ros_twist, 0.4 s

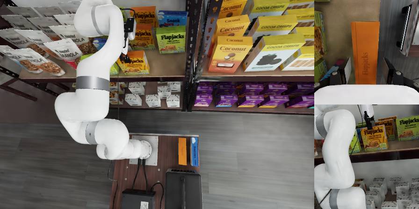R 451 0 799, 5 0 -100, -100 0 -5, 62. Camera 0 -250 1346, 32 16 -93, 5 -99 -15

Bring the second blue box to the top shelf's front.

twist: {linear: {x: 0.107, y: 0.132, z: 0.088}, angular: {x: -0.14, y: -0.29, z: -0.15}}
gripper: {position: 0.058}
